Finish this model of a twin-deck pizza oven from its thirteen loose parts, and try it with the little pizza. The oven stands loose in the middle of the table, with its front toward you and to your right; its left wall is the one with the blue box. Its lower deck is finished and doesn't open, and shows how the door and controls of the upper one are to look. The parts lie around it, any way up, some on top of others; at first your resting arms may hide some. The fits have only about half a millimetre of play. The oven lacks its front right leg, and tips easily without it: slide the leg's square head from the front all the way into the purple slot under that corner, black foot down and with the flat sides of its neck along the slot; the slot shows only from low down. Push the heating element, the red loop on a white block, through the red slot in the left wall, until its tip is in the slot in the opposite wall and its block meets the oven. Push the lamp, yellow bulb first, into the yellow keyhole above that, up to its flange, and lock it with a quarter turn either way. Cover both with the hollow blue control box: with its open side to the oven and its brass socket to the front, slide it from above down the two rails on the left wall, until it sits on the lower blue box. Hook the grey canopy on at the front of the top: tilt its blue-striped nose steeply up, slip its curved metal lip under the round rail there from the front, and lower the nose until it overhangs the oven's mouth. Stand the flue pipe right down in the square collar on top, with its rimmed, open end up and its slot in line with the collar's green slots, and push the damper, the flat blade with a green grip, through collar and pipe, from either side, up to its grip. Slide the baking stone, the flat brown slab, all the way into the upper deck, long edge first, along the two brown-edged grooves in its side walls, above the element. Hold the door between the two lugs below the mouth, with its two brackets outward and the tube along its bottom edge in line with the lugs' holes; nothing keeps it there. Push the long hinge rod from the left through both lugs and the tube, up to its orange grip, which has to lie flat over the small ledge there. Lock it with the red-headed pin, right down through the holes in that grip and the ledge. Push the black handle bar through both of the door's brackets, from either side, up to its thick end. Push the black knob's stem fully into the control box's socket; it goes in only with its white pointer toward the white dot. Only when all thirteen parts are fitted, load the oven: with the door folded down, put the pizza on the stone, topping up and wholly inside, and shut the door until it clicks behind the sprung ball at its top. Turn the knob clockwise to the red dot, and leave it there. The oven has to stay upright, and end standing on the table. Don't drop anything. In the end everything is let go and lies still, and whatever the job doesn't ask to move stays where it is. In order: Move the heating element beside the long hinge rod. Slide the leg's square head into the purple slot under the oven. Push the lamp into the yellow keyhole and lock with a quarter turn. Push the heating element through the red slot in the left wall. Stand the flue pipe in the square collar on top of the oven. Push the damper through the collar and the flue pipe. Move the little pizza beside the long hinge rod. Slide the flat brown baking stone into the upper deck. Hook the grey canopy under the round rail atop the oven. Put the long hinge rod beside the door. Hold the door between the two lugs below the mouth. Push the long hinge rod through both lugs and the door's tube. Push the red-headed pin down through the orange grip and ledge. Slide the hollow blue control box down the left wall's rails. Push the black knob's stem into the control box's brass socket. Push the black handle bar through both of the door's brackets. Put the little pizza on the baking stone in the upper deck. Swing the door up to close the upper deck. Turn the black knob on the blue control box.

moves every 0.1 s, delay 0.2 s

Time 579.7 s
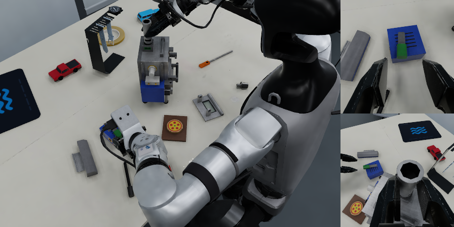C552 R485622411419548467464503593022e565605420 L468661359455560566581497558045e501609291

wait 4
R500501499
R501501498499499500490
R501502498
R501504499
R500505499
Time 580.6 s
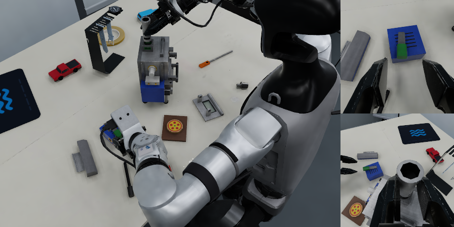C552 R485621411419548467463502593022e565605420 L468661359455560566581497558045e501609291

R500504499
R500504500
R500504500
R500504500
R500504500
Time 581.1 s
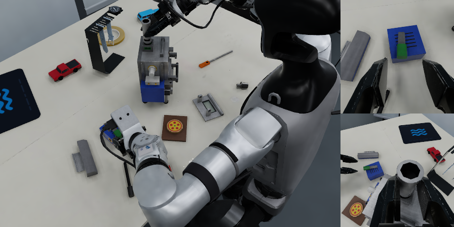C552 R485622411419547466463503593022e565606420 L468661359455560566581497558045e501609291

R500503500
R500503499
R501503500
R501503500
R500503500
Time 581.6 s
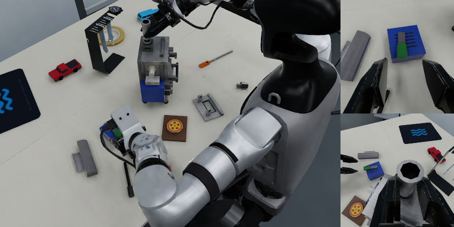C552 R485623411419547466463503593022e565606420 L468661359455560566581497558045e501609291

R500503501
R500504501
R501505501
R501508501
R501511500
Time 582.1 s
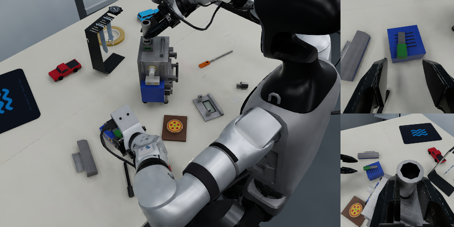C552 R484623411418547466463502593022e565607420 L468661359455560566581497558045e501609291

R500500500500500500490
hold
hold
hold
hold
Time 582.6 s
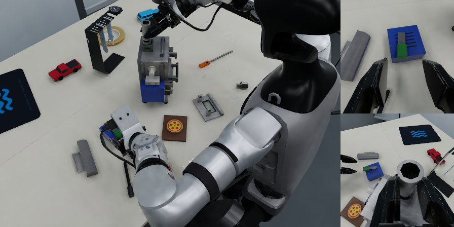C552 R484623411418546466462502593022e565607420 L468661359455560566581497558045e501609291

R500500500
R500498500
R501499501
R502499500500500499490
R502498500
R501498500
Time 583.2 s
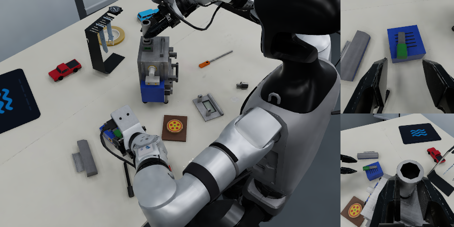C552 R484623411418547466463503593022e565607420 L468661359455560566581497558045e501609291

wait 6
R500499499
R501500498499499500490
hold
R500501500
hold
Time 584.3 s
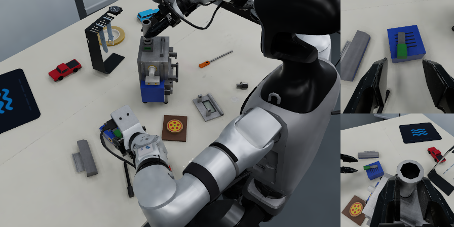C552 R485623411419547466462503593022e565606420 L468661359455560566581497558045e501609291

hold
R500502501
R500502501
R500502500
R500502500
R500503500
R500503500
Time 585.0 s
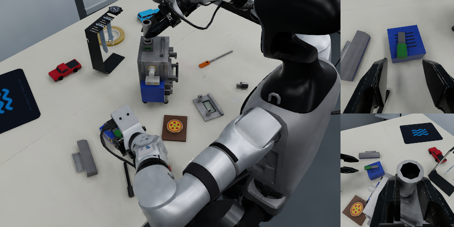C552 R485623411419547465462503592022e565606420 L468661359455560566581497558045e501609291

R500503499
R500505499
R500507499
R500508499
R500509499
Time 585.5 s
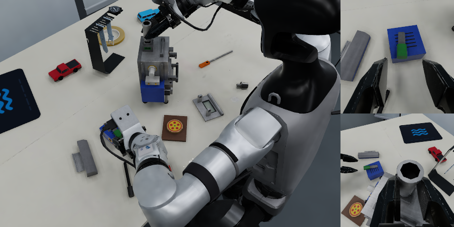C552 R485625411419547465463503593022e565607420 L468661359455560566581497558045e501609291

R500509499
R500508499
R500506499
R500504499
R500503499
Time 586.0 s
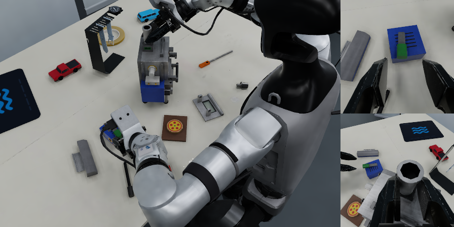C552 R485628411419547465462504593022e566609420 L468661359455560566581497558045e501609291

R500503499
R500503499
R500503499
R500503499
R501503498
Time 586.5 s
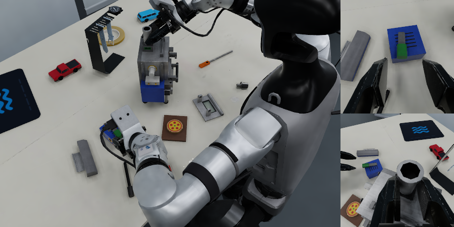C552 R485628411419547465462503593022e566610420 L468661359455560566581497558045e501609291

R501503498
R501503498
R501503499
R500503499
R500500500
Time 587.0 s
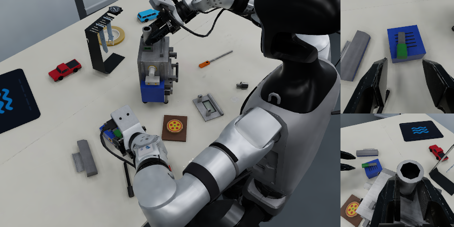C552 R485628411418546465462503593022e566610420 L468661359455560566581497558045e501609291

hold
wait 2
L496504504500500499500
L493509508501499498500
L489513511501499497500
L488514510501499498500
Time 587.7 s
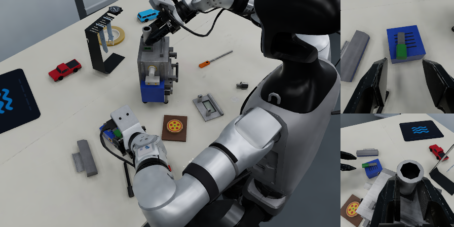C552 R485628411419547465462503593022e566610420 L467663361456560566581495559045e501611292

L489513509
L490511508
L492507506
L494505505
L497502503500501501491
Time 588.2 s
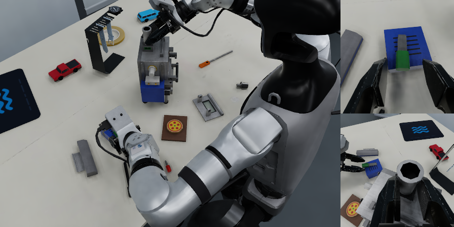C552 R485628411419547465462503593022e566610420 L463669365456561567580492559045e499619295

L498500503500501501491
L499498502500501501489
L499498502500500500493
L500498502
L500498502
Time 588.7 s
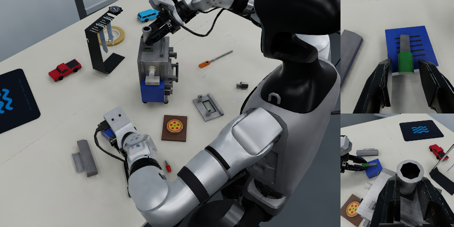C552 R485628411419547465462503593022e566609420 L462670365456561566580493559031e499620296

L500499502
L500499502
L500499502501500500470
L500499500500500500470
L499499500500500500483
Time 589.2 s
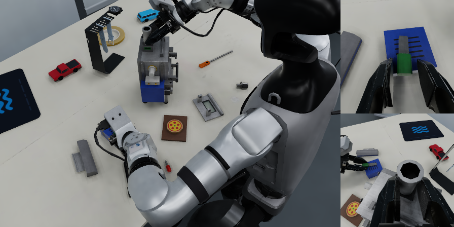C552 R485628411419547465462503593022e566609420 L463670366457561567581493559018e498620296

L499500500500500500483
L499500500500500500483
L499497500
L500494500
L500485500
L501477502
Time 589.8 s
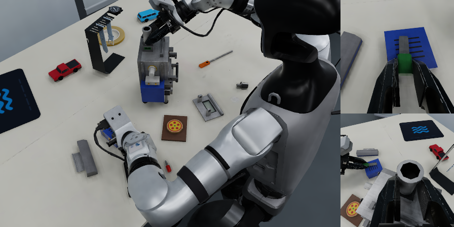C552 R485628411419547465462503593022e566609420 L462669366457561566581493559018e498620296

L502483502
L503493502
L502498501
hold
hold
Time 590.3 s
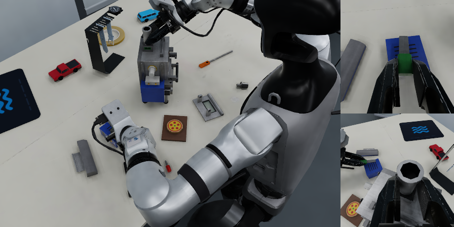C552 R485628411419547465462503593022e566609420 L462664366457561567581493559018e498616295

hold
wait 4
R500500500500500501514
R500500500500500501511
R500500500500500501509
R499498501
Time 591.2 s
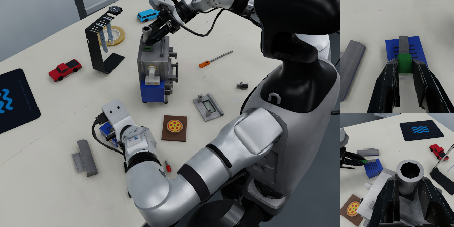C552 R485629411419547465462504592032e566610420 L462663366457560567581493558017e498616295

R499498501
R499498501
R501497501 L502489507501503500490
R504497502 L505476514502506501490
R508495504 L508467520503511501490
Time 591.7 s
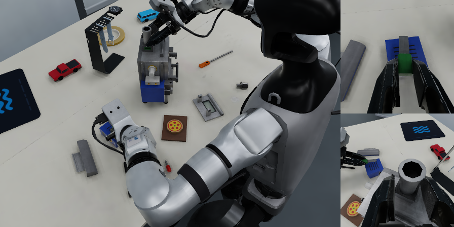C552 R485629410419547465462503592033e566610420 L462663366457560567581493558017e498615295

R511493505 L510465523504514501490
R508494502 L507477516502510500490
R510494501 L507478516502511501490
R513492502 L508473518503513501490
R512492503 L505475516503511502490
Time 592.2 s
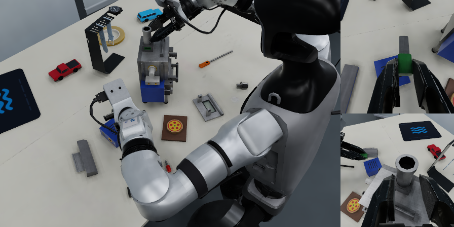C552 R488626413418547466462502593033e570609421 L466650375468557576590492543018e496612297

R510494500 L506475516503512502490
R510495498 L508472519503515502490
R508496498 L505476515502512503490
R512494495 L505478514501512503490
R518492494499501499500 L509474517502514504490
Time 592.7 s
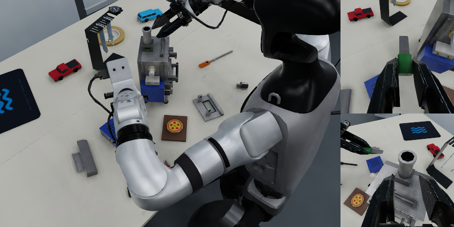C552 R493624413419546465462502592033e574607422 L471638384484552584597493523018e494610300

R515494495 L506478514502511503490
R518499484499501500500 L508484512501510503490
R523504477499502500500 L513484515501511502490
R524503475 L515483517501512503490
R518507470499501500515 L516496514500509502490
